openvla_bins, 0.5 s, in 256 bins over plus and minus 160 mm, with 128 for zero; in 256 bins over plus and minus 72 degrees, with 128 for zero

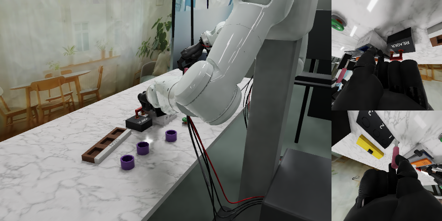R 96 -187 1235, -25 96 9, 82 26 -51, 15, tips 9 -122 197, 5 -152 195, -9 -122 125, 3 -126 100, 12 -121 79. L -33 -4 1080, 38 49 78, -82 -21 53, 15, tips -15 130 215, -14 150 195, -22 125 120, -8 126 111, 4 126 102. Camera 496, -1 -92 -39

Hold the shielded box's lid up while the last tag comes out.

126 130 123 128 128 128 1 128 128 128 128 128 128 128 128 128 128 128 128 128 128 128 104 83 127 128 128 128 14 128 128 128 128 128 128 128 128 128 128 128 128 128 128 128
